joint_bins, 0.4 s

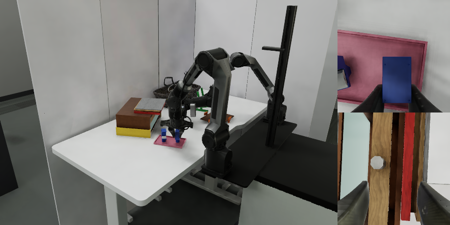R joints 37 131 -61 -21 -61 -81, 405 66 104, 59 80 -9, 5 7 100, 46. L joints -5 88 -32 -34 29 87, 247 211 54, 18 -33 -93, -86 -50 1, 21. Camera -441 1112 636, 59 -71 -38, -77 -64 1

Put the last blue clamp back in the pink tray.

113 132 117 88 122 149 117 128 128 128 128 128 129 24
